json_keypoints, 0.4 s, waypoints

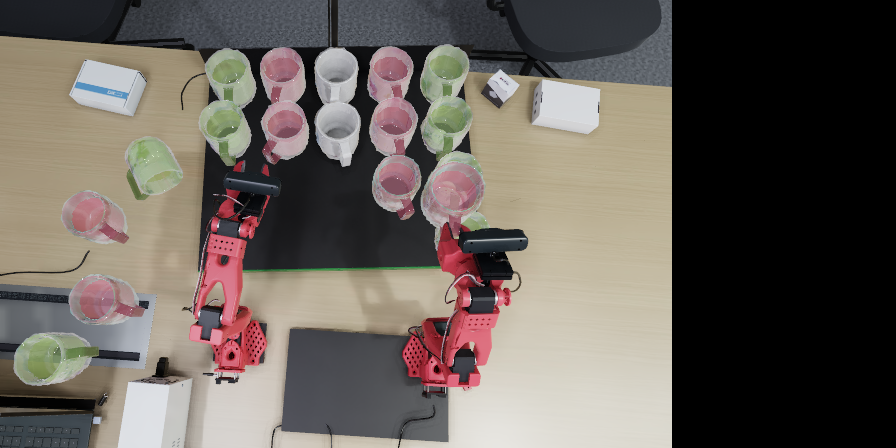R 184 -184 243, 76 6 -65, -7 100 1, 12. L 290 162 182, 84 -9 -53, -12 -99 -1, 35. Camera 2 0 919, 25 1 -97, 6 -100 0
{"right": {"points": [92.7, -191.1, 320.5, 185.2, -200.2, 242.9, 183.0, -168.3, 243.1]}, "left": {"points": [189.1, 173.5, 245.0, 287.2, 134.8, 181.5, 293.7, 189.5, 182.1]}}

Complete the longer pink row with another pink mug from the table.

{"right": {"points": [51.1, -178.4, 304.1, 146.9, -159.1, 233.7, 141.1, -140.0, 233.8]}, "left": {"points": [189.2, 175.3, 246.1, 287.3, 136.4, 182.6, 293.8, 191.7, 183.2]}}
